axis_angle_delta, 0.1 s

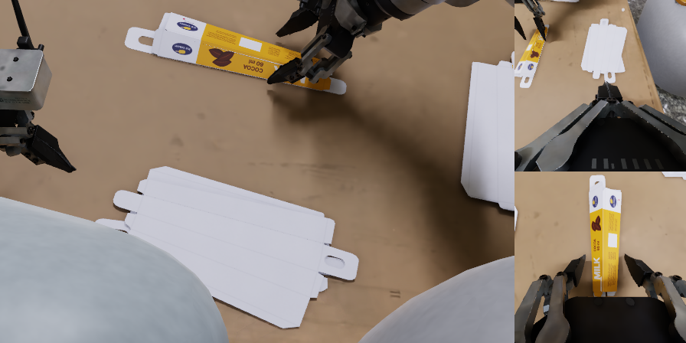R 607 56 15, 5 50 -86, 99 -11 0, 68. L 377 260 88, -3 -67 -74, -100 6 -1, 0. Camera -50 191 844, 51 -12 -85, 7 -98 18

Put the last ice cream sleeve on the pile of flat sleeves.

right position: 0.0 0.3 -0.5; rotation: 0.99 0.07 -0.08 0.3; gripper: 6.9
left position: 0.0 0.0 0.0; rotation: 0.08 -0.42 -0.90 0.1
